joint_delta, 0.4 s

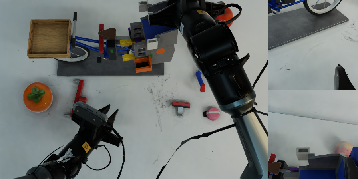R joints 27 112 -127 -16 59 17, 504 -89 351, 78 14 -61, 19 -98 1, 14. L joints -37 102 -31 -11 -40 -1, 341 60 78, 76 -45 -47, -48 -87 6, 19. Camera 96 -8 934, 34 1 -94, 2 -100 0

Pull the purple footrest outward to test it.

R521525478385465627486 L500500500500500500502
